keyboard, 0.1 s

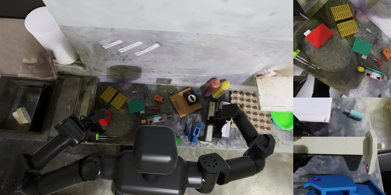R 483 1251 243, -1 100 -5, -97 0 24, 34. L -265 1065 220, 26 93 26, 55 8 -83, 107. Camera 1284, 1 94 34, 100 -1 0

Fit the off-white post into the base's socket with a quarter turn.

R> r6 x34
